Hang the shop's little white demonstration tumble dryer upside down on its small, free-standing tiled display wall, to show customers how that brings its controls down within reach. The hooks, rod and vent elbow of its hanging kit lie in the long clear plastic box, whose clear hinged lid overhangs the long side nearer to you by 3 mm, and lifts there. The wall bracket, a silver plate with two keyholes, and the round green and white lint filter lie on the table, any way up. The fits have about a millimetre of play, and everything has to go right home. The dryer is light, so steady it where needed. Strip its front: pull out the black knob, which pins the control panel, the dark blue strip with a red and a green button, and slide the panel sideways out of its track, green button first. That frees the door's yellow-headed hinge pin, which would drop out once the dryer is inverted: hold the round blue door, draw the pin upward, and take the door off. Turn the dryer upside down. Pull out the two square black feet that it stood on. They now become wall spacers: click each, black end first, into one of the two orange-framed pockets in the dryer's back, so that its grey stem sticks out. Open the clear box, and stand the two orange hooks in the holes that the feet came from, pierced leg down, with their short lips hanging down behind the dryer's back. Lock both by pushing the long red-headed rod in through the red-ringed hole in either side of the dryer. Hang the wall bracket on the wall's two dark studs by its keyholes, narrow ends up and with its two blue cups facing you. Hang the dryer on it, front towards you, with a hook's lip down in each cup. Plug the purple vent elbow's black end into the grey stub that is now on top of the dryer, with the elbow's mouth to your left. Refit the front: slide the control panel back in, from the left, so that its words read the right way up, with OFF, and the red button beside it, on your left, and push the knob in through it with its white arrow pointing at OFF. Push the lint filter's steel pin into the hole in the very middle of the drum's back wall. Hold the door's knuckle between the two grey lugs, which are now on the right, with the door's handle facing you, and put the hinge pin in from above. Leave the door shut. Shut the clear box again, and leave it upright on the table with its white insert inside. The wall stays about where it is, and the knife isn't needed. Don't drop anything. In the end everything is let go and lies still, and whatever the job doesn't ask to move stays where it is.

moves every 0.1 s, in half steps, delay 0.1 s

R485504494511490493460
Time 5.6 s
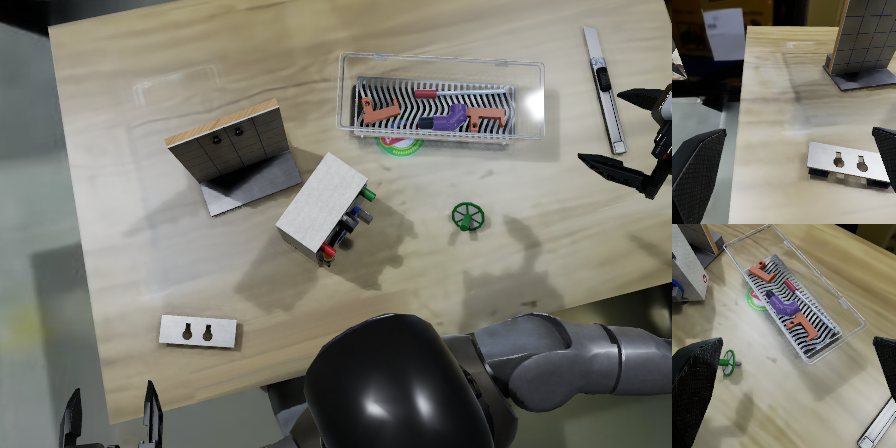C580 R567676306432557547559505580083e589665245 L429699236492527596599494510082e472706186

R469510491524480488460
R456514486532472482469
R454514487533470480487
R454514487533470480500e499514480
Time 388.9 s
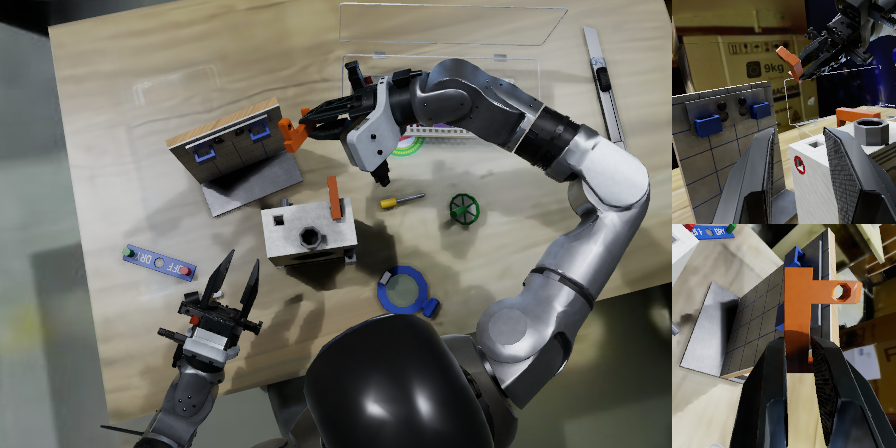C580 R484685309409542494464431563012e564665287 L468691273537472588593512465026e437684199

R479470477512492524490 L506486502508494496500
R478470474514490526490 L506484502510494497500
R481472478513492522490 L506486502508496496500
R481472478513492522490 L506486502508496496500e511516493
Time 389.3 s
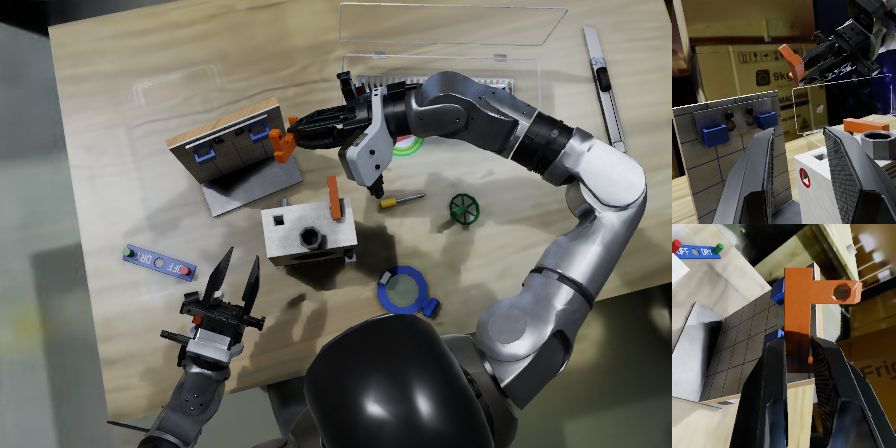C580 R481683306405532492470423557012e564666287 L469689274533468589594512469026e438686199

R481472476512494524490 L506486502508494496500e512518492
R478472473514492526490 L506484502510492497500
R483474477511494521490 L506484502509496499500
R483476477511494521490 L504484501507496498500
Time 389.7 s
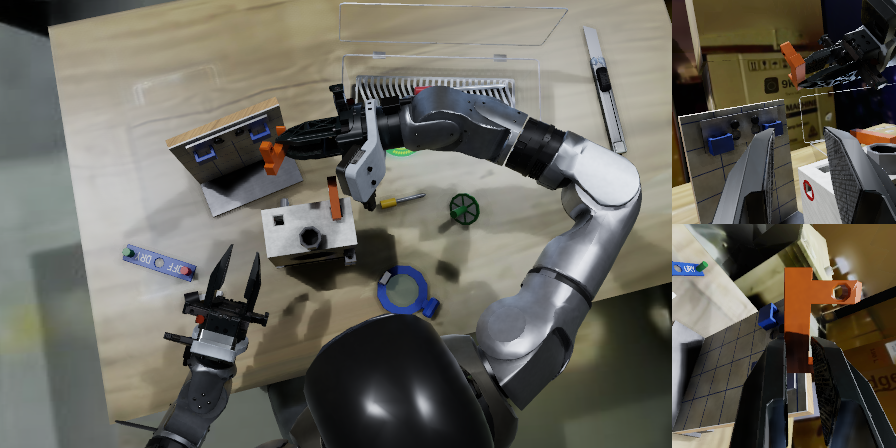C580 R478680302403521491477417550012e563669287 L469688274529464589596512474026e439689198

R484478475512496524490 L504484501508494496500
R483478470514496525490 L506482502510494497500
R486478474513496522490 L506486500508494496500
R488480476512496519490 L504488500507496498500
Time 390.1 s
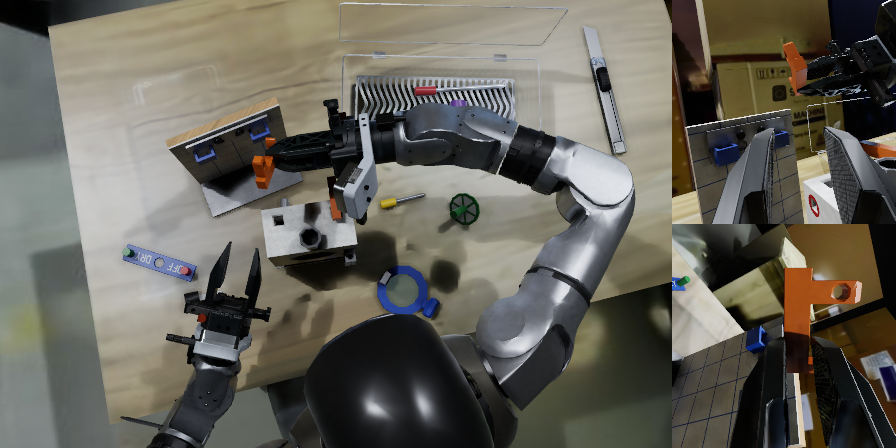C580 R475679298401510490486411544012e563671287 L469686275525460588597512478026e440690198

R489484479510498519490 L506488500507496498500
R489484477508498518490 L504488501507496498500
R491486479509498516490 L504488501505496498500
R491486484507500515490e496522499 L504488500505496498500
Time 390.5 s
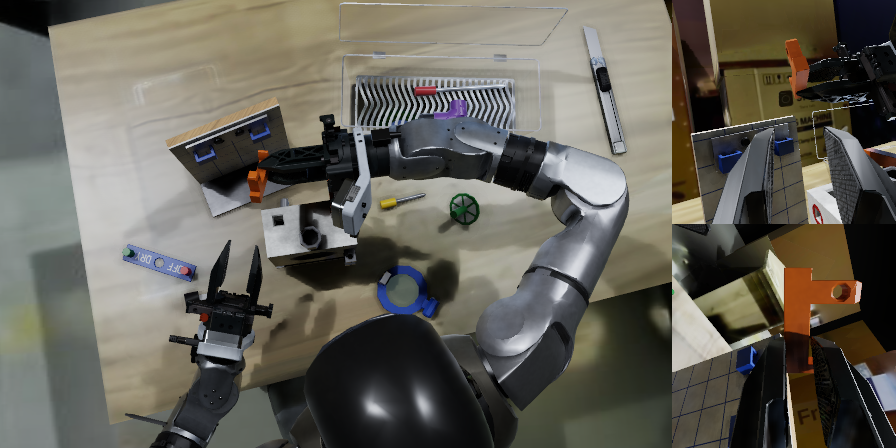C580 R473678294401501489494408539012e562673287 L469685275522457588598512481026e441692198

R492486486508500514490e497522497 L506488500506498496500
R493484489507500511490 L507490498
R495484490507500511490 L505492498505500498500
R498488489505500510490 L504492500
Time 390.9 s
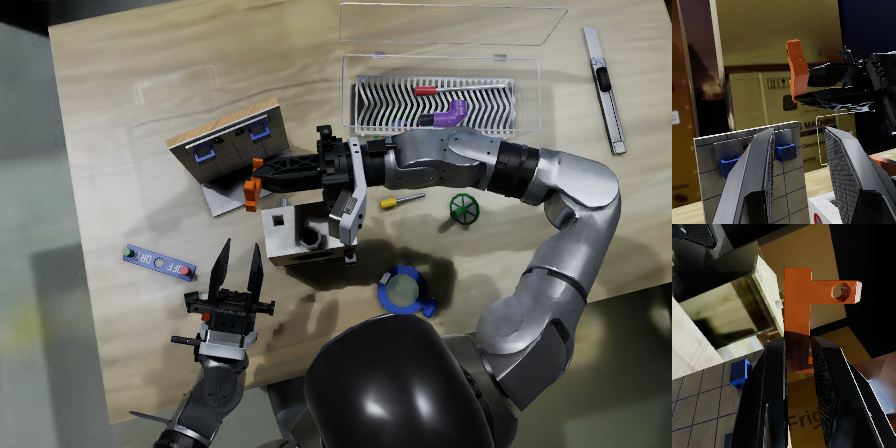C580 R472677292401496489500407536012e562676286 L469683276520455587598511483026e442693198

R496490488505500510490 L504492500504498500500
R496490488505500510490 L503492499
R496490488505500510490 L504490500505498498500
R496492488505500510490 L504490500
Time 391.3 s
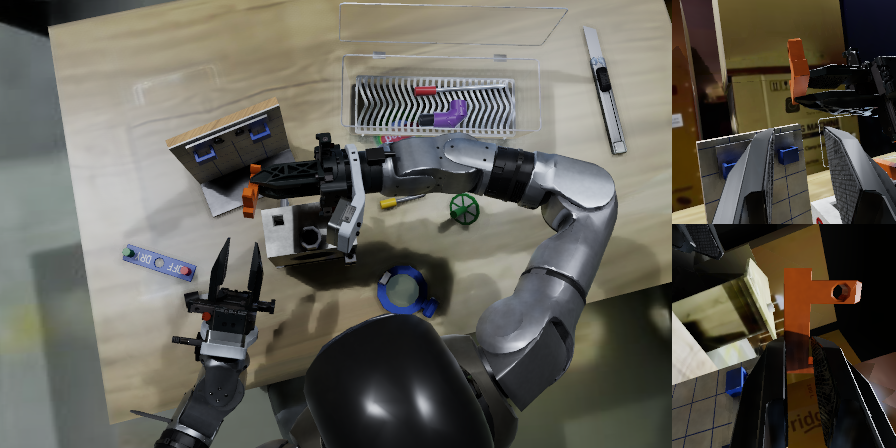C580 R471677290401492489504406533012e561678286 L469683276519454587598511485026e442693199

R496492488505500510490 L504490500505498498500
R496492488505500510490 L504492500
R496492488505502508490 L504490500505498498500
R497492486505502508490 L504490500
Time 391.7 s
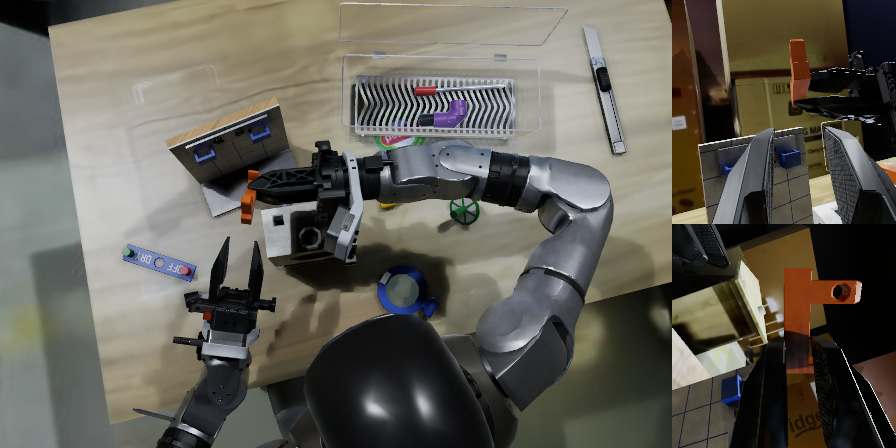C580 R470677289401487489509405530012e561680286 L469682276517453586598511487026e442694199

R497494486504500508490 L506490500505498498500
R497494490502500507490 L505490498
R500494494 L505492498
R501494496 L505494498
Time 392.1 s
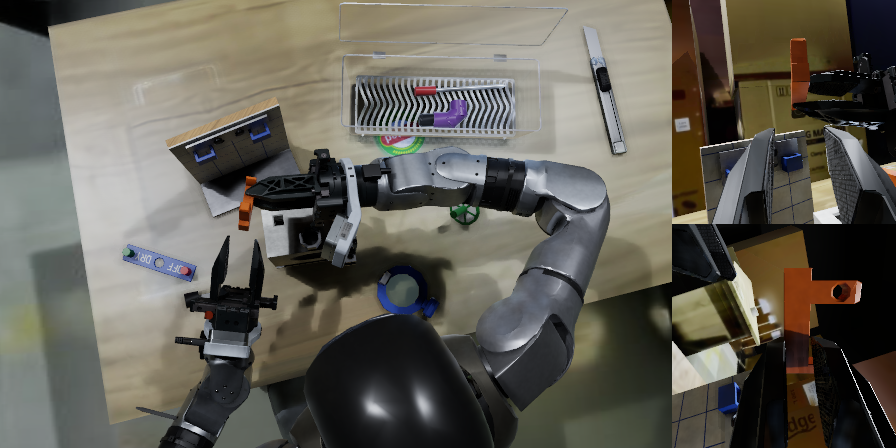C580 R470677287402484489512405528012e560681286 L469682276515451586599510488026e443695199

R501492496 L505494498
R501492498 L505494498
R501494498 L505494498
R501494498 L505496498
R501494498 L505496498
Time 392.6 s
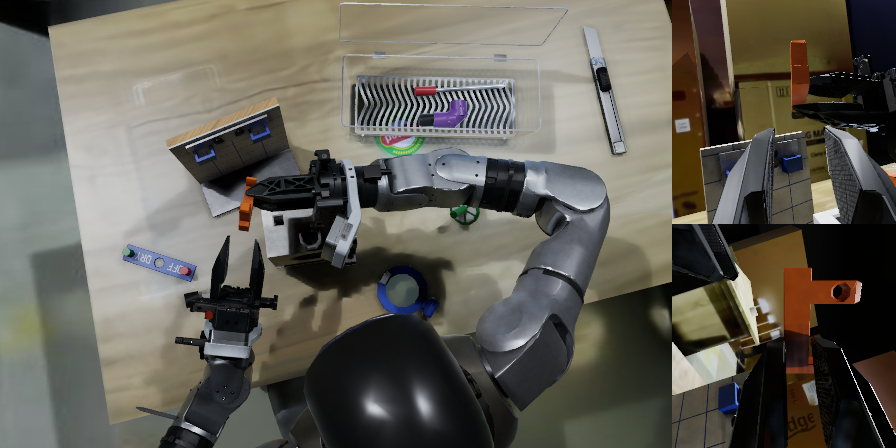C580 R470677287402484489512405528012e560681286 L469681276515451586599511488026e443695199

R501492498 L503496499
R501492498 L503496499
R501494498 L503496499
R501494498 L503496499
R501494498
R501494498
R501494498
R501494498
R501494498
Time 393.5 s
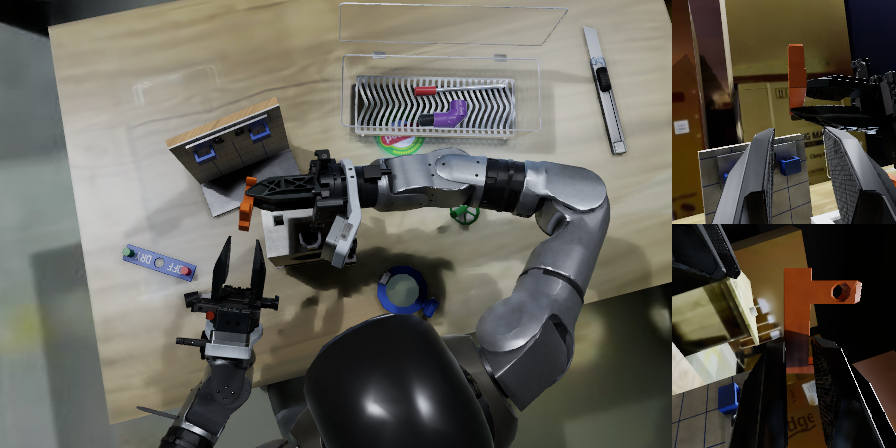C580 R470676287402484489513405528013e560681286 L469681276516451586599510488026e443695199

R501496498
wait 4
L501494509
L504486518503502499500
L505480526504504500500
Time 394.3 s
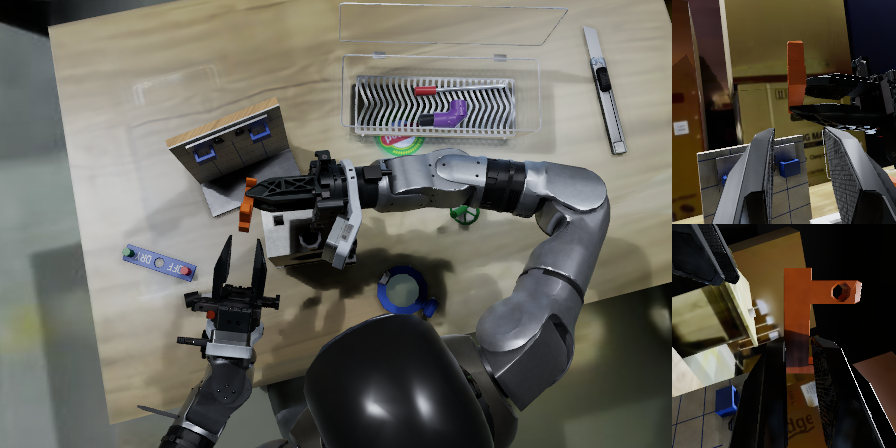C580 R470676287402483489513405528013e560681286 L470680277516450585599511488026e443695200

L502486522
L502490522
L503490527
L505490521
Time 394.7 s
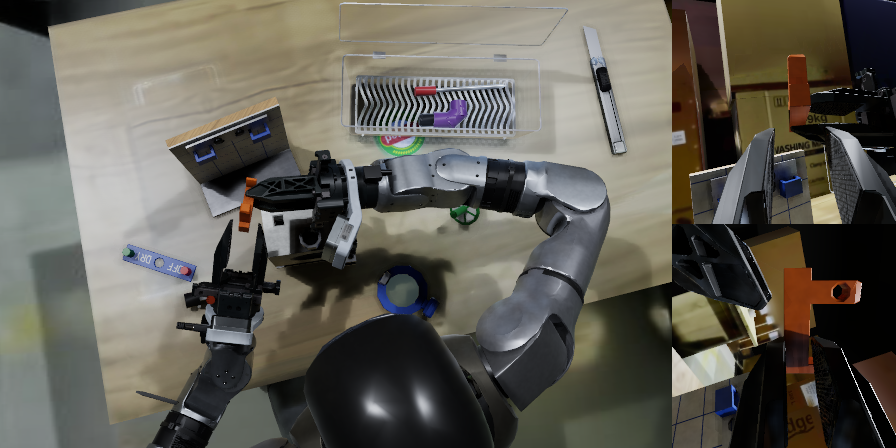C580 R470676287402483489513405528013e560681286 L470677280517448584598512487026e442696203

L504492523
L504490525
L503490520
L502498511
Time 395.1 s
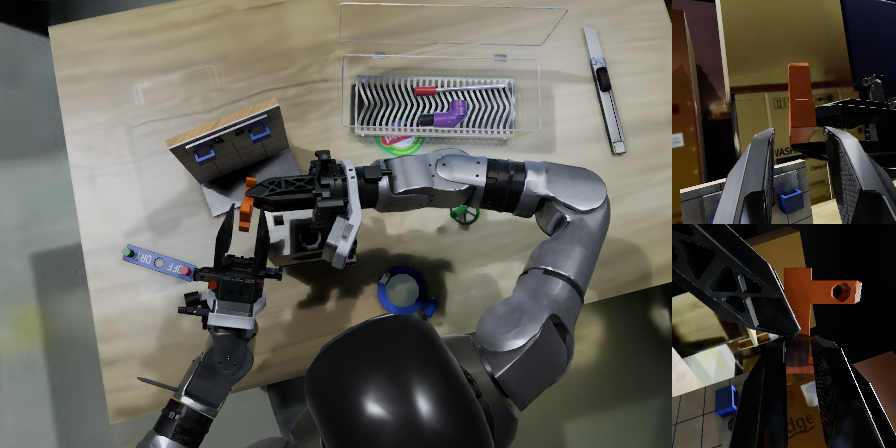C580 R470676287402483489513405528013e560681286 L471674284517448584598512487026e442696207

L500502504
hold
hold
hold
hold
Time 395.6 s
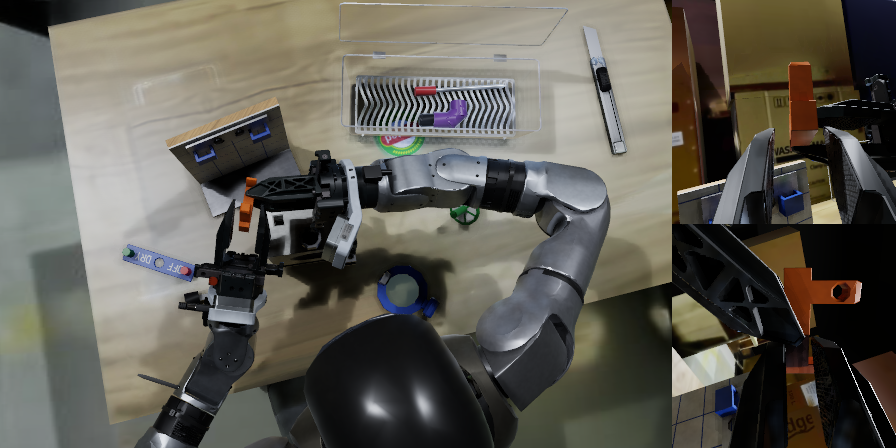C580 R470676287402483489513405528013e560681286 L471674285517448584599511487026e442697207

hold
L499500502501502498475
L499500502501502498475
L500500500500500500488
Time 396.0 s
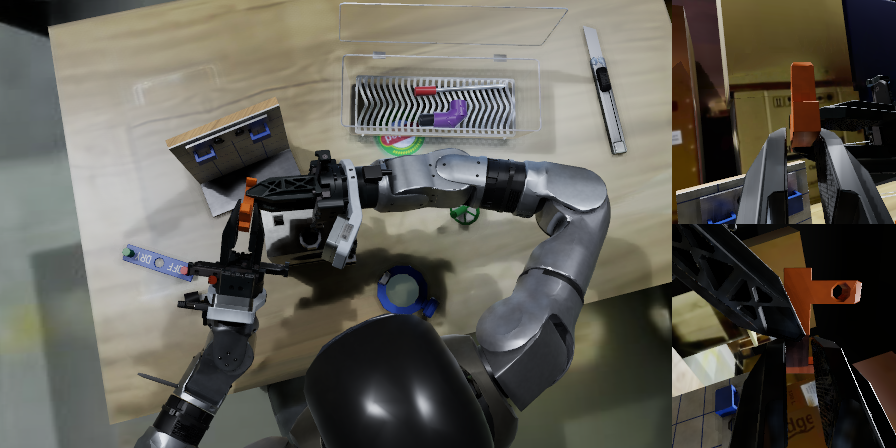C580 R470676287402483489513405528013e560681286 L471674285517448584599510487012e442697208

L503500499500500500491
L503500499500500500491
L503500499500500500491
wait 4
R498500499500498500514
R498500499500498500510
R500500500500500500507
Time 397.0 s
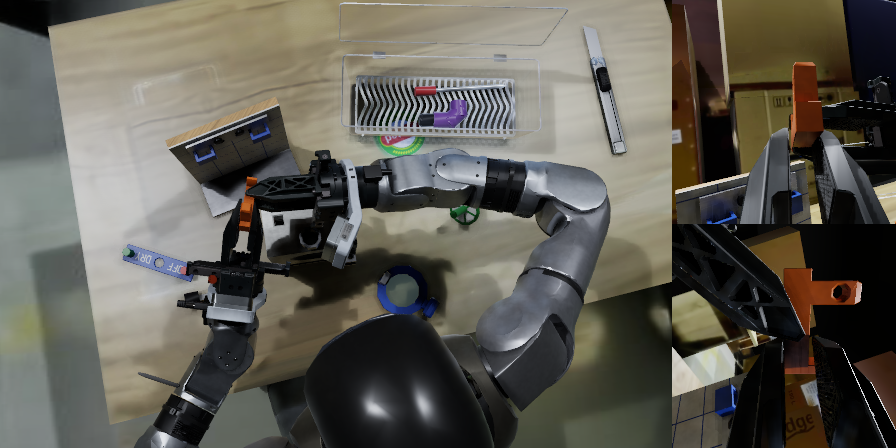C580 R470676287402483489513405529018e560681286 L471674285516449584599509487010e442697208

hold
hold
hold
R509502504
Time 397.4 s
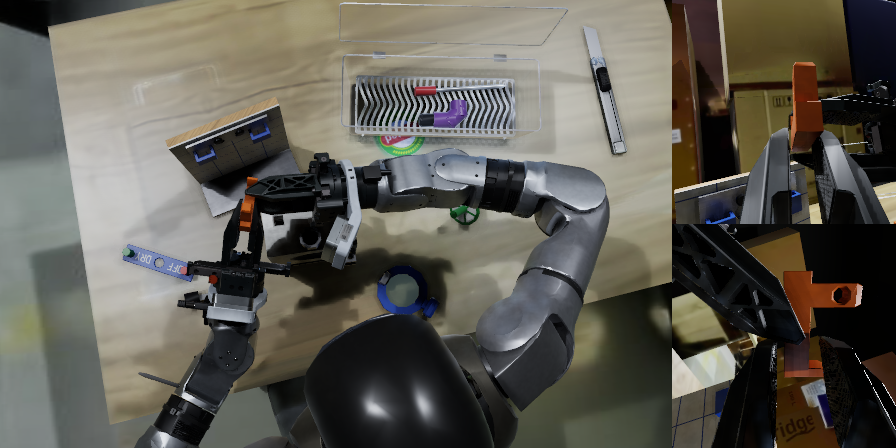C580 R470676287402483489513405529022e560681285 L471674285516449584599509486010e442697208

R518504503
R525504503
R525502501
R536502501
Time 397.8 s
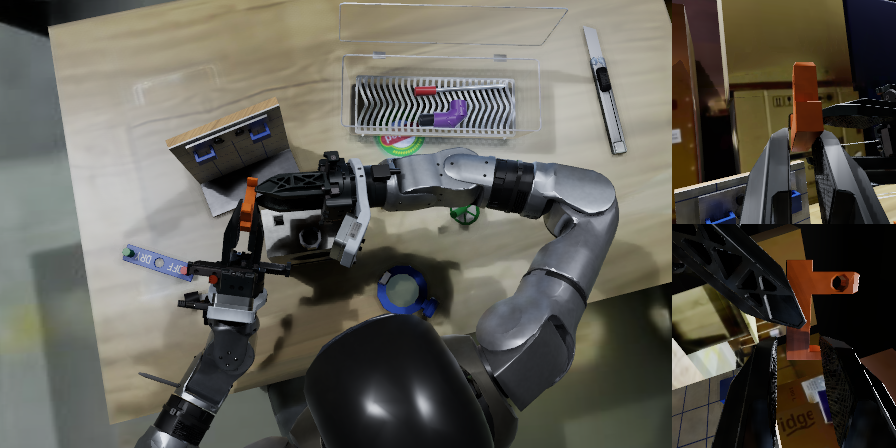C580 R473677288402484490513405528022e563680284 L471674285516449584599509486010e442697208

R542504503
R542504503
R534502500
R529504502
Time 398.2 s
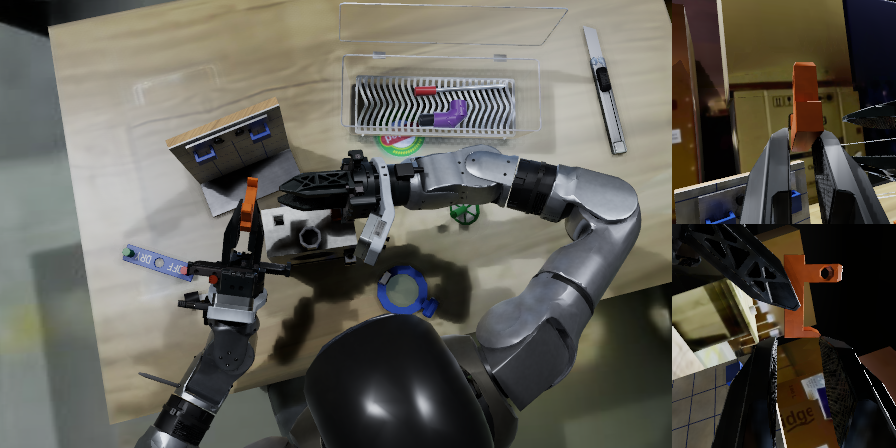C580 R479678288402483490513405529022e568677282 L471674285516449584599509486010e442697208

R523504502
R520504503
R516504504
R516506504
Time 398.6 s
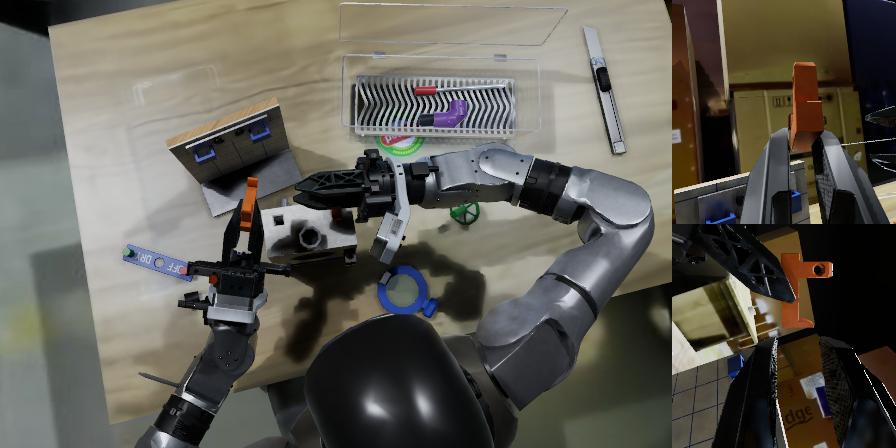C580 R483678288402483489514405529022e570676281 L471674285516449584599509486010e442697208

R514506503
R516506504
R514506503
R509506504
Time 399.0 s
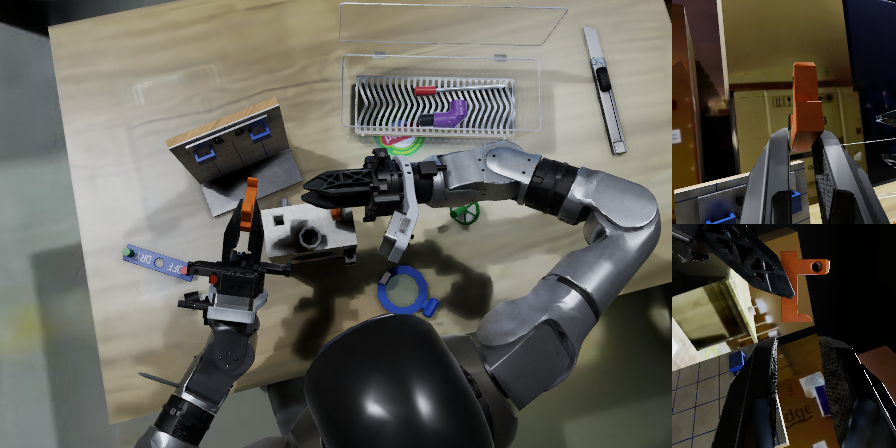C580 R486678289402482489514405529022e571675280 L471674285516449584599509486010e442697208

R504504501
R502504501
R502504501
R502504501
R501504503
R501504503
R502504501
R502504501
R501504503
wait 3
R507504505496500494500 L501502503498504516491
R512506507488500491500 L503504503496508533491
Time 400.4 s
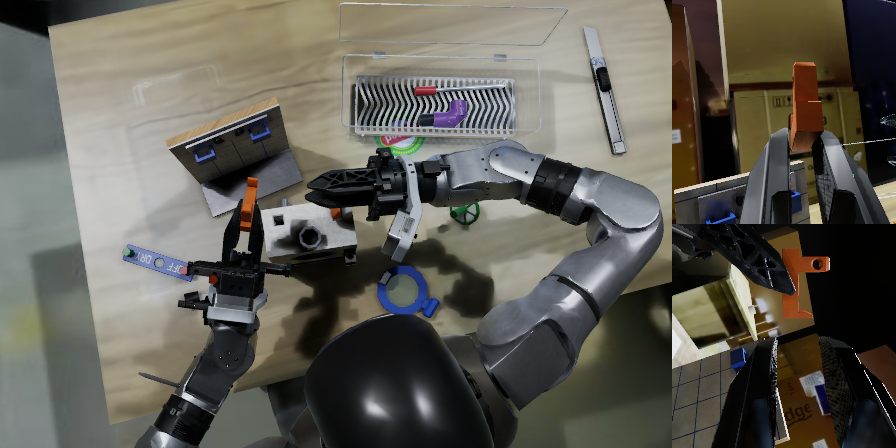C580 R486679289402483489513405528022e572674279 L471674285517449584598510486011e441696208

R516506508483500489500 L502504505495510543491
R516506508481500489500 L502502505495510543491
R514508509479500488500 L500502506495508543491
R511508511478500490500 L499504508497508544491
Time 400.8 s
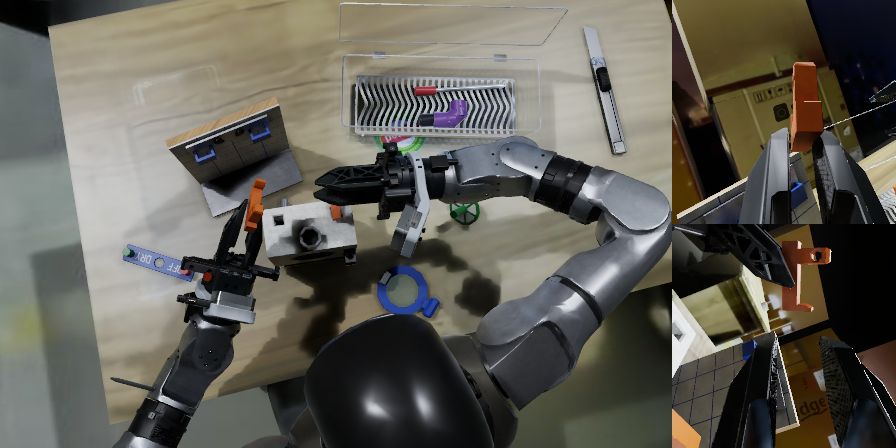C580 R489680290401489490507407535022e573671279 L473675285536458583591535479011e437689207

R507506511478500490500 L499502508497508542491
R507504511480500490500 L499504508497508544491
R507504511478500490500 L499504508498506544491
R508506512478500492500 L499504508500506545491e493480502
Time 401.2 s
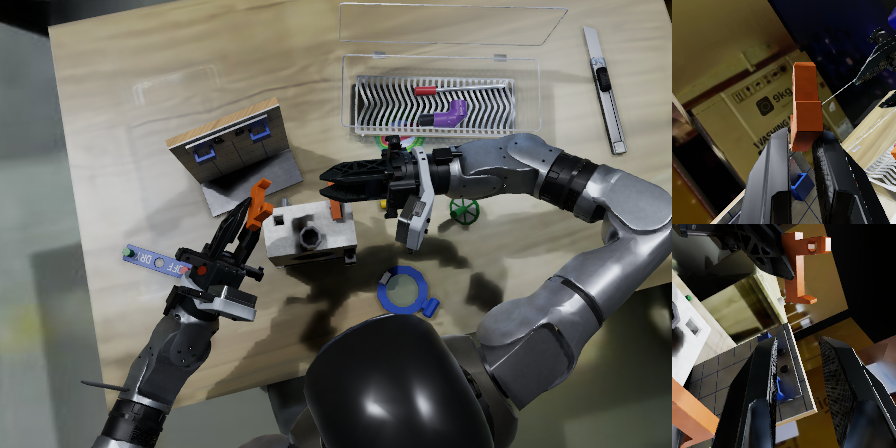C580 R490681291401494490500411546022e573670279 L474676286551471581577558472011e434683207

R508504514478502492500 L499504508501506548491e495482502
R508504514479502492500 L497502507501506548491
R508504512479500492500 L495504507501504548491
R508506512478500492500 L495504507502504546491
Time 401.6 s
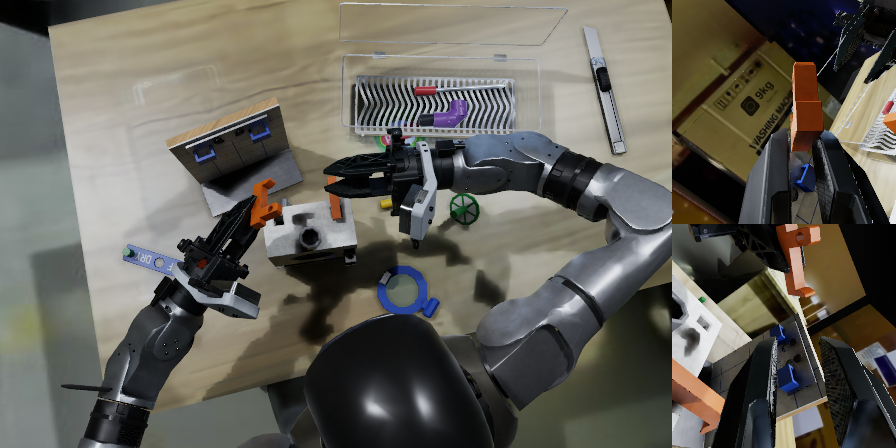C580 R491682293400499491496417556022e574668279 L475678286561487578557576468011e433679208

R508506512478500492500 L497504507503504548491
R508506514478500492500 L496504509503504548491
R508506514479500494500 L495504509504504546491
R510506514479500494500 L496504509504504546491
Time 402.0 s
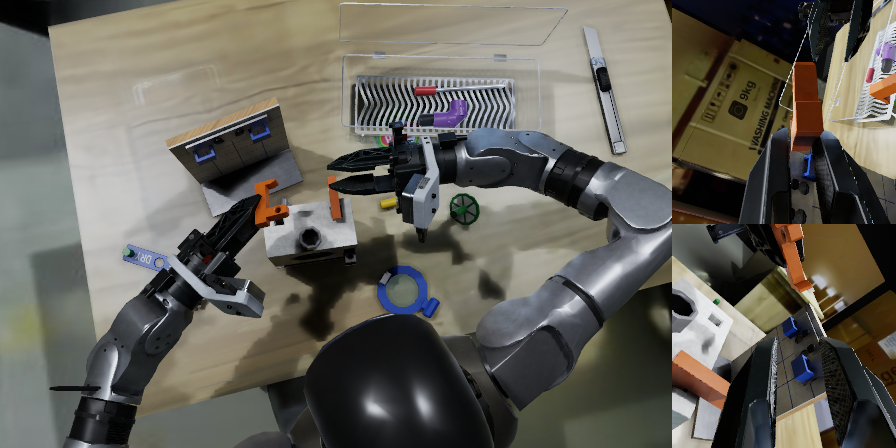C580 R493684294401503490491425566022e573668279 L475679287567504574531589467011e432674209

R510506512479500494500 L495504509504502546491
R510504512479500494500 L495504509504502546491
R510506512479500494500 L498504506504502546491
R510506512479500494500 L497502507504502546491
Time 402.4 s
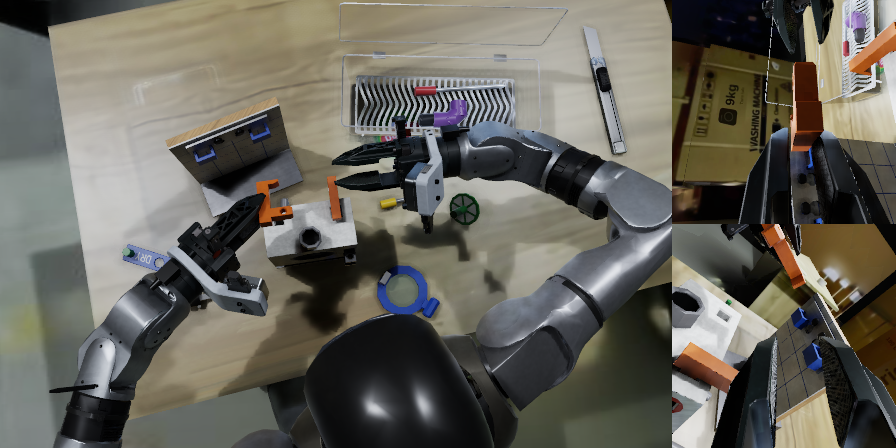C580 R494685296401506488487435574022e573668279 L476681287566522572503595468011e431671211

R510508512479500494500 L495502507503502548491
R510508512478500496500 L495502509504502546491e499498519
R512508513477500493500 L497506507502502546491e499500521
R512510513477498493500 L496502509504502546491
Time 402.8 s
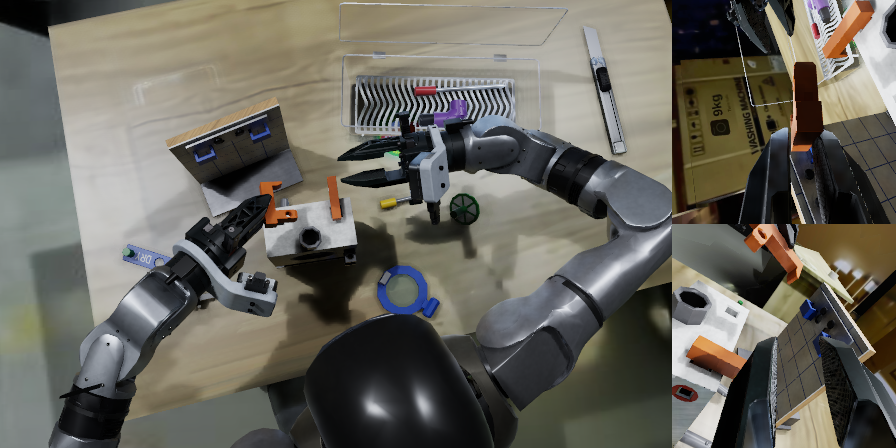C580 R496687297401508486484445582022e573668279 L477683287561540569475592470011e431669214

R512510513479498494500 L495498509506502547491
R514510514479500494500 L496504509504502546491
R513512511479500494500 L497508507500500545491
R513512511477500493500 L495508507500500545491
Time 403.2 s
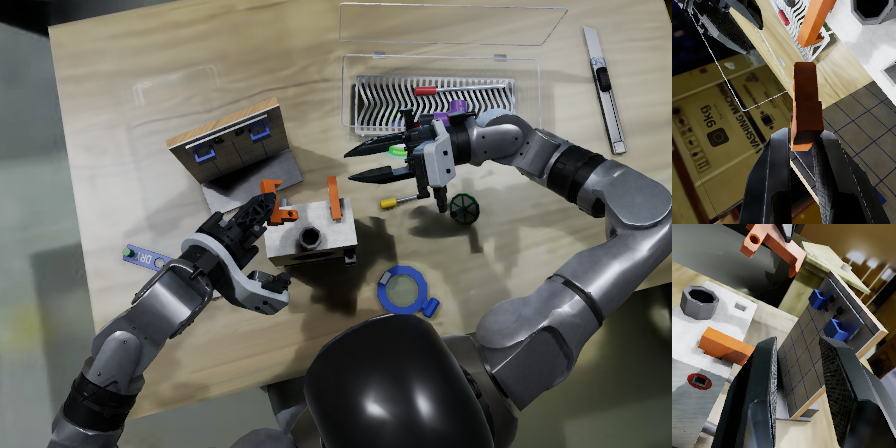C580 R498688298402509483481456588022e573668279 L477683288549554568448581474011e431668218

R515514512479500494500 L495508507500500545491
R515514510479500494500 L495508509500502547491
R517514511479500494500 L495506509500502547491
R518516509477498493500 L493506508500502545491
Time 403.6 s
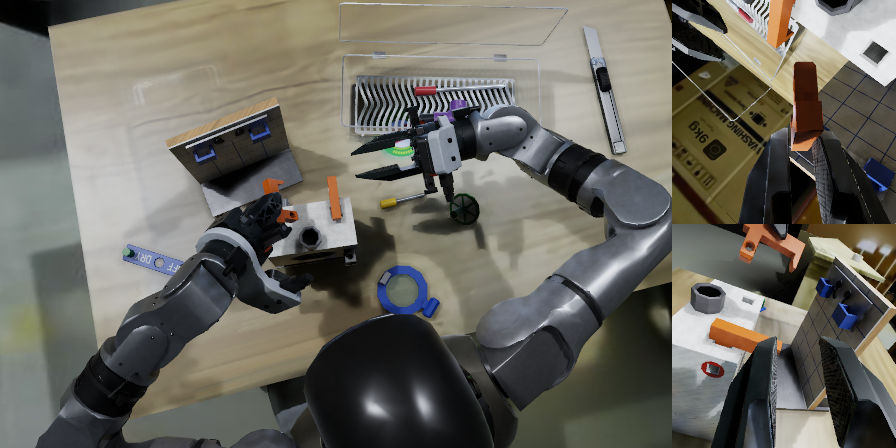C580 R500690299403511480478468592022e573669279 L478685288535566567426563476011e432666225

R518518509477500493500 L493508506500502545491
R519518507479500494500 L495508507499502542491e514492544
R515514506485500494500 L495504507500500530491e510494531
R513514505487500495500 L493502506500500528491
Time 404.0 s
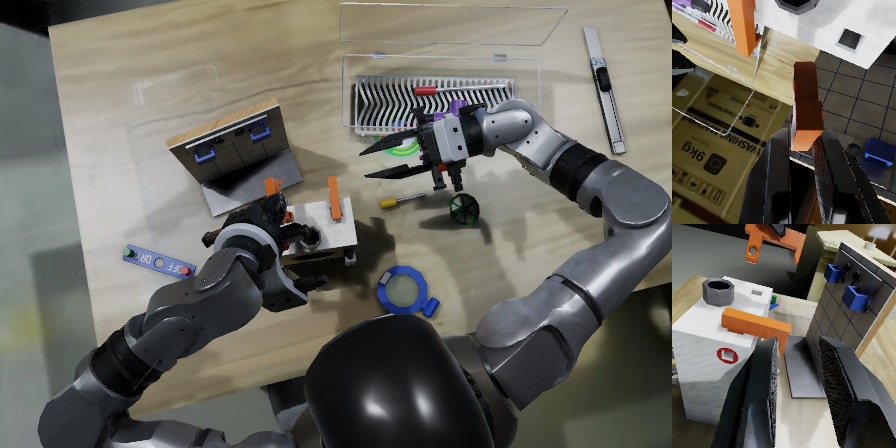C580 R503693300403511478476479595022e573669279 L478686288519573566411541479011e433664232

R513514505485500494500 L493500508500500528491
R515514506485500494500 L497500507500502530491
R511510504489502496500 L496500505499500519491
R509510504491502496500 L493498506501500515491
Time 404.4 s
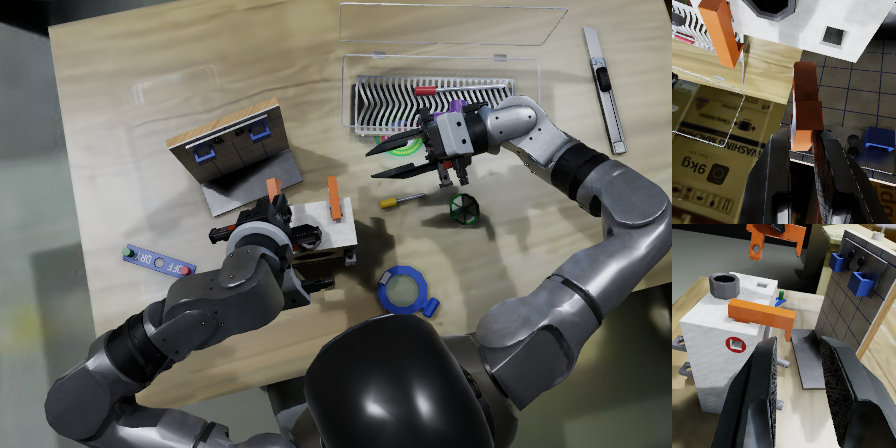C580 R505694300404512476474487596022e573670279 L478687289508576565405526482011e435662236

R510510502491502496500 L495498507501500515491e506470507
R511510504491500496500 L497496507502502518491e509464510
R512512502491500496500 L497500507500500517491
R513510505491502496500 L498506506497500514491
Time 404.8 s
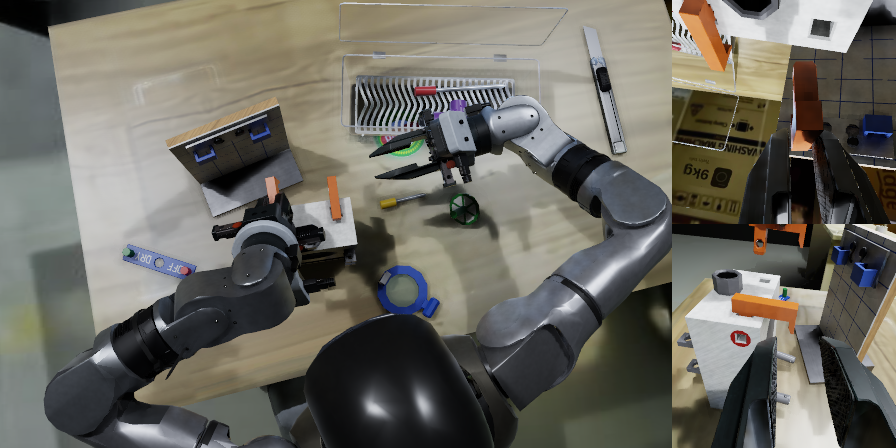C580 R506696300404512475474492596022e573670279 L477687289501576565403516484011e437658238

R509508504494502498500 L497498507500498511491
R507508503494502498500 L495498509501498509491e507476503
R509508504495502496500 L495500509502498507491e506474500
R510508502493500497500 L495506507502498507491
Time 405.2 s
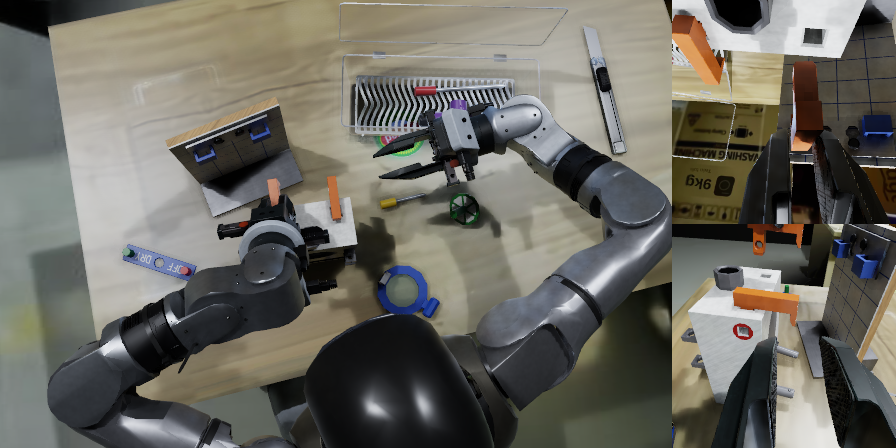C580 R507697300404513475474495596022e573670279 L477688289497577564401508485011e438656239

R510510502493500497500 L498510506499498508491
R509508504493502497500 L499504508503500510491
R509510504493502495500 L499504508503500510491
R509510504491502495500 L495504509503498510491e509480504
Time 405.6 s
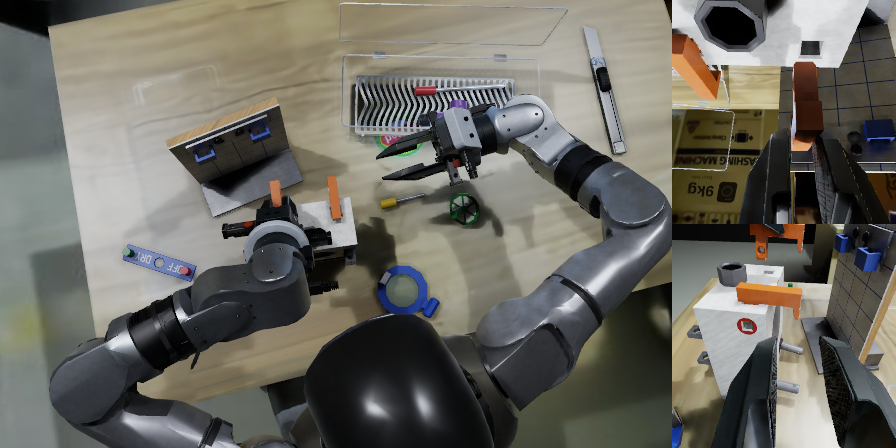C580 R508698300404513474473498596022e573671279 L477691289494577563401503487011e439655240

R509508504493502495500 L497500507502498505491e508474501
R507504503 L498498506
R506502502e504508495 L496500505
R505504504e504508495 L500496506
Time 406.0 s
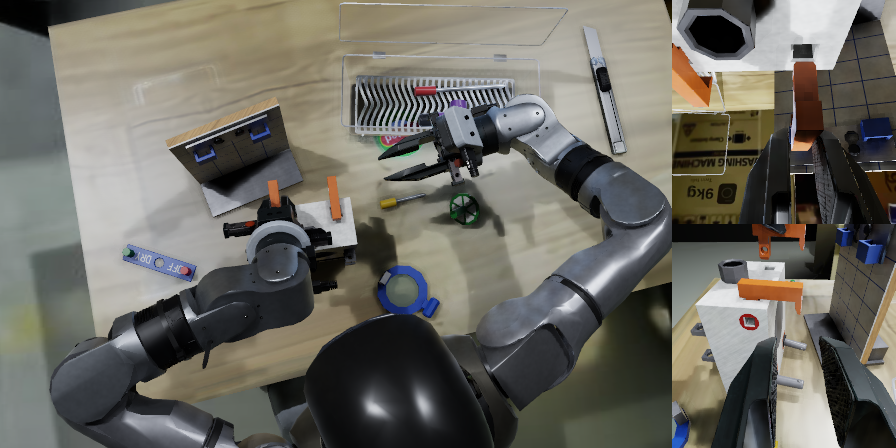C580 R509699300405514474474502596022e573671279 L477692289491577563401499487011e440652240

R501500503 L500492506
L500492506
L500492506
L500492506
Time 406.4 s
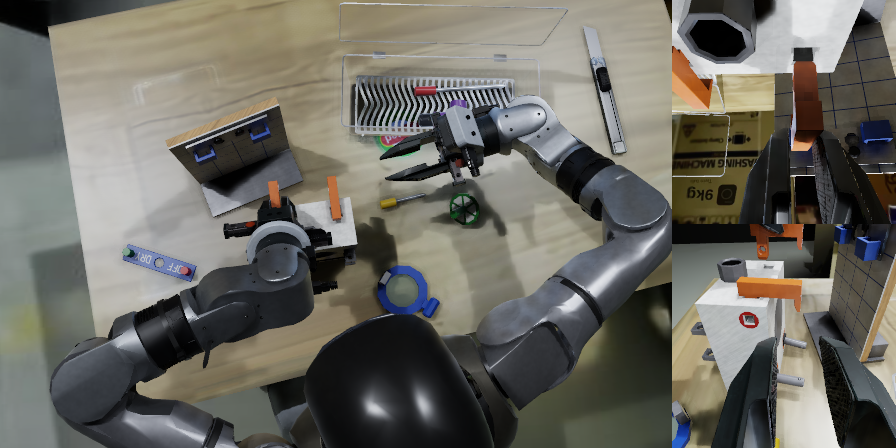C580 R509699300404514474474502597022e574672278 L477692289491577563401499487011e440652240

L500492506
L500492506
L498494506
L499496504
hold
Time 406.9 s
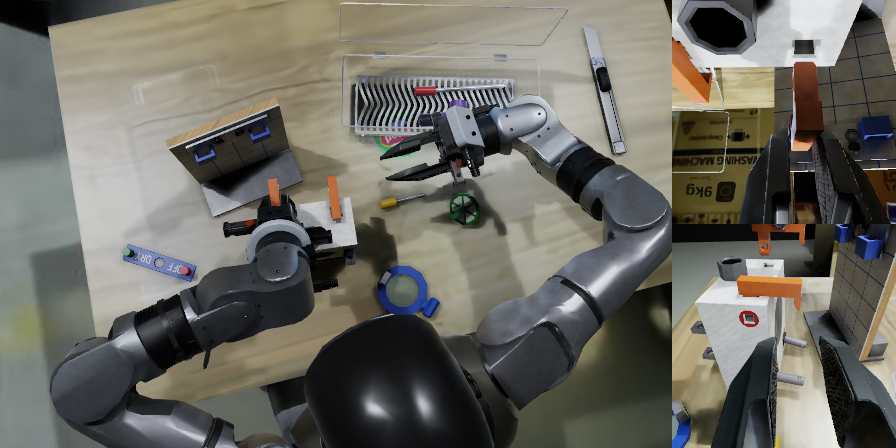C580 R510699300405514474474502597022e574672278 L477691289491576564401500486011e440652240

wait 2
L499502502
L497506501
L497510501
L497512501
L497508501
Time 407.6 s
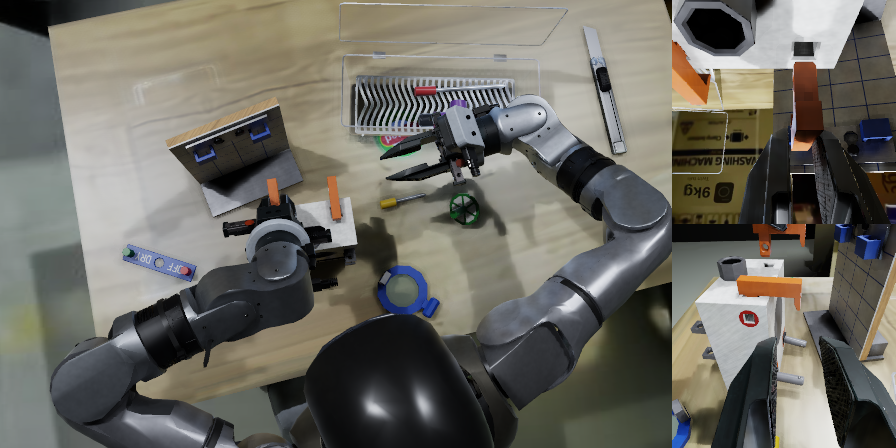C580 R510699300405514474474502597022e574671278 L476692290491576564401500485011e440652240

L500506500
hold
Le501492498
Le501492498
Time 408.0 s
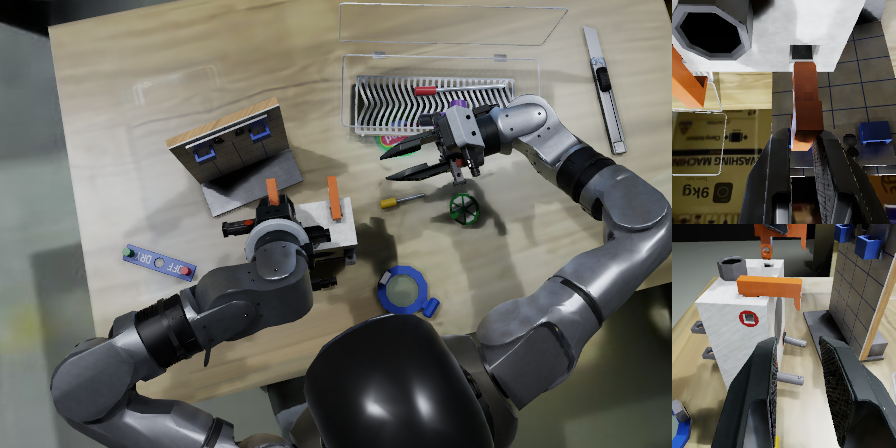C580 R510699300405514474474502597022e574671278 L476693290490576564401500485011e439652240

hold
hold
hold
hold
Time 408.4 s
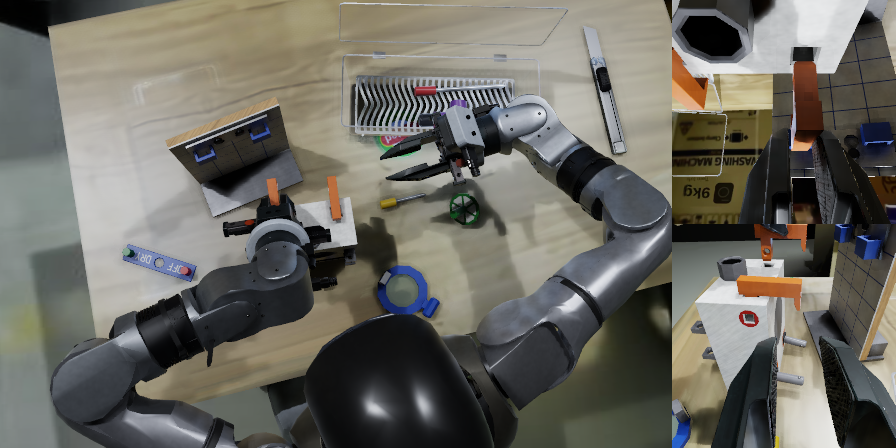C580 R510699300405514474474502597022e574671278 L476693290490576564401500485011e440652240

L498504499502500501491
L498506499
L497508501
L499506502
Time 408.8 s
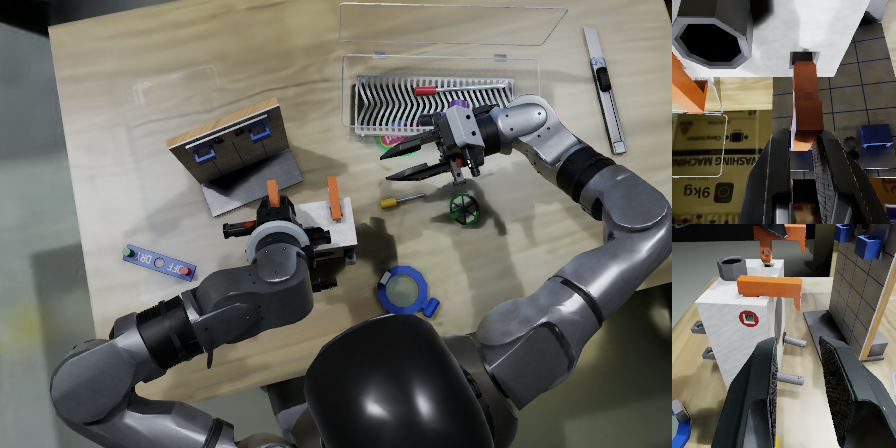C580 R510699300405514474474502597022e574671278 L476693289490576564401500485011e440652240

L500506500
L500506500
L500508500e504492501
L502508501e504492501
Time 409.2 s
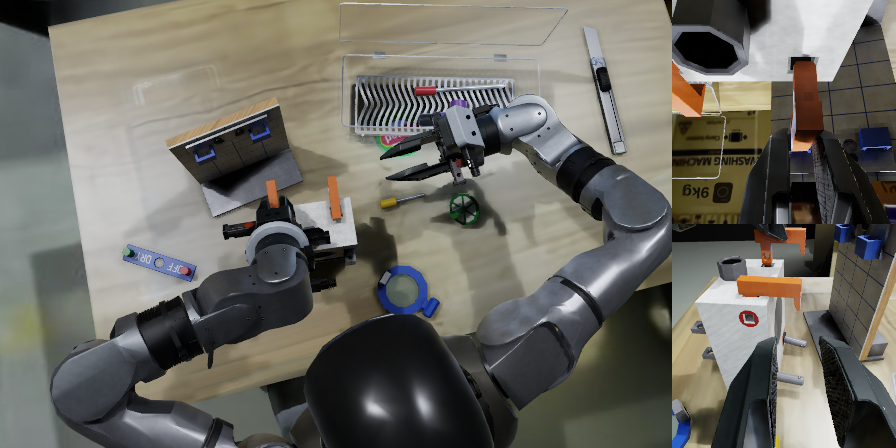C580 R510699300405514474474502597022e574671278 L476694290490576564401500485011e439652240

L500508500
L500510500
L502506501
L502504501
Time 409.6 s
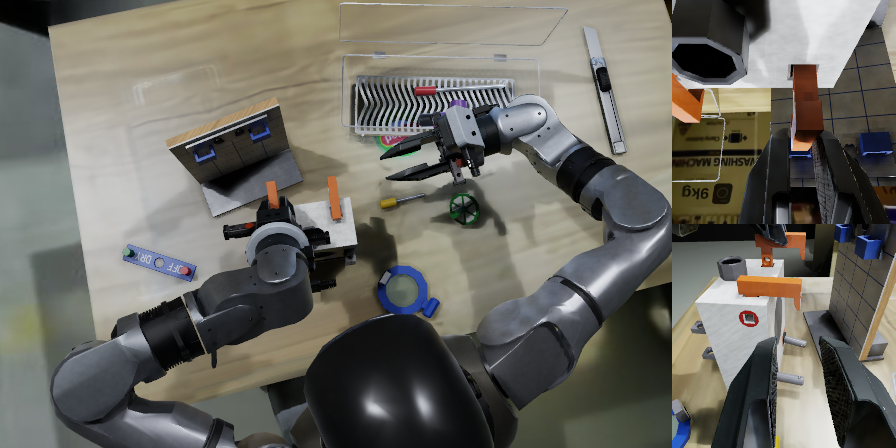C580 R510699300405514474474502597022e574671278 L476695290490576565401500485011e440651240

hold
hold
hold
hold
hold
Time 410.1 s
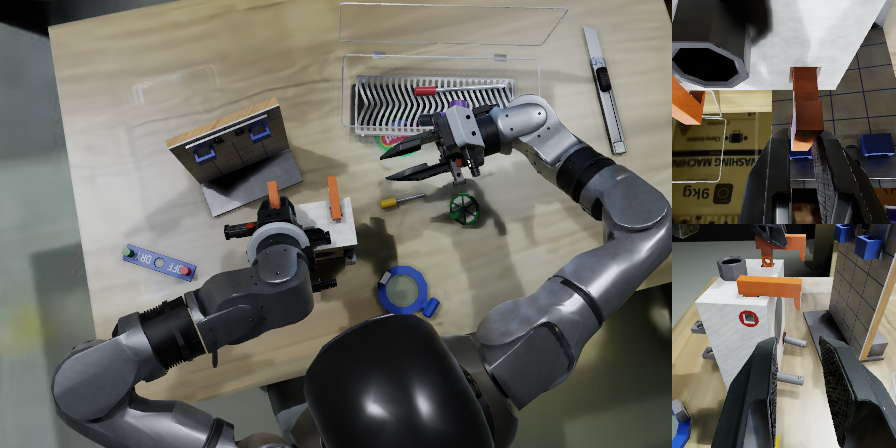C580 R510699300405514474474502597022e574671278 L476696290490576565401500485011e440652240

hold
L500506500
L500510500
L500510500
L500510500
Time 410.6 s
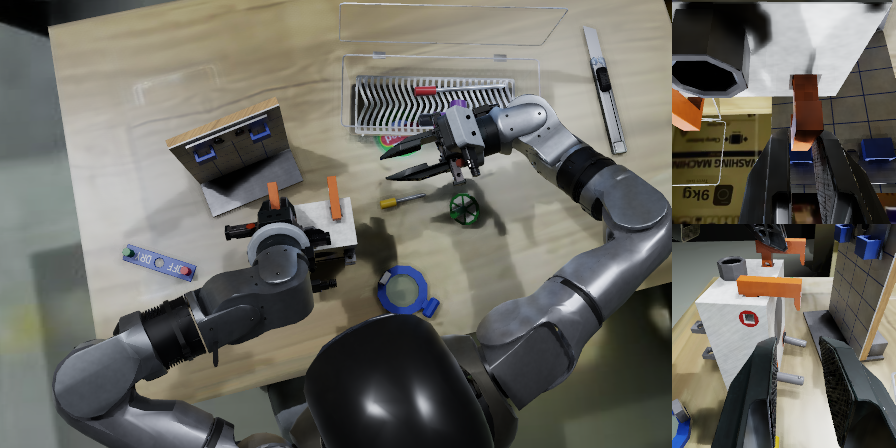C580 R510699300405514474474502597022e574671278 L476697290490576564401500485011e440652241

L500510500
L500508500
L500506500502502501491
L500508500
